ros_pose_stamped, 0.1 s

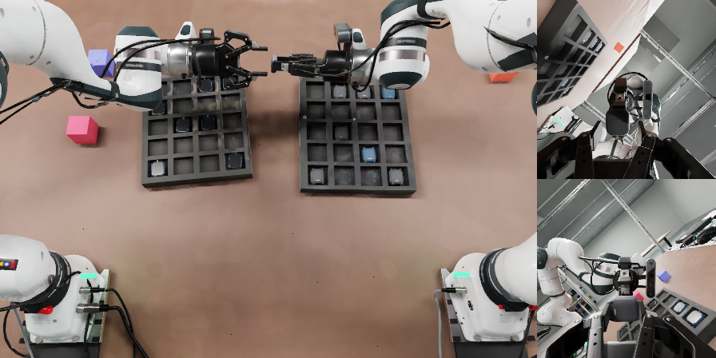R 497 -11 247, 7 100 0, 76 -5 -65, 45. L 501 20 250, -5 -100 0, 64 -3 77, 57. Camera -91 3 1028, 34 1 -94, 0 -100 -1
right_pose: {position: {x: 0.4970, y: -0.0111, z: 0.2473}, orientation: {x: -0.652, y: -0.276, z: -0.320, w: 0.630}}
right_gripper: {position: 0.0449}
left_pose: {position: {x: 0.5007, y: 0.0203, z: 0.2504}, orientation: {x: 0.669, y: 0.226, z: -0.258, w: 0.660}}
left_gripper: {position: 0.0569}

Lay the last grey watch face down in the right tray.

right_pose: {position: {x: 0.4899, y: -0.0546, z: 0.2377}, orientation: {x: -0.690, y: -0.357, z: -0.284, w: 0.561}}
right_gripper: {position: 0.0049}
left_pose: {position: {x: 0.4974, y: 0.0878, z: 0.2492}, orientation: {x: 0.672, y: 0.221, z: -0.262, w: 0.656}}
left_gripper: {position: 0.0574}
